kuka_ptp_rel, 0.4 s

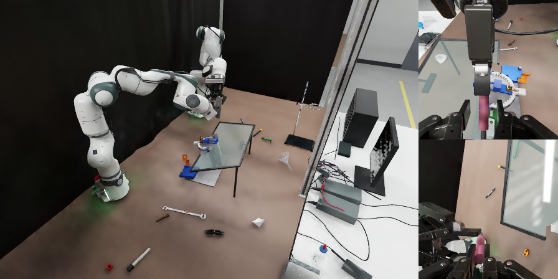R joints 41 0 12 -121 70 143 -15, 340 58 378, -11 81 -58, 20 -55 -81, 14. L joints -79 -28 23 -153 -36 174 62, 331 92 372, 24 -72 -65, -97 -22 -12, 39. Camera 954 -1103 1122, -39 70 -60, 88 48 0

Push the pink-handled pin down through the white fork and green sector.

R: GRIP(0.5)
L: PTP_REL {A1 10.46, A2 -7.47, A3 -7.34, A4 -2.76, A5 3.91, A6 -6.75, A7 -3.43}
L: GRIP(38.5)
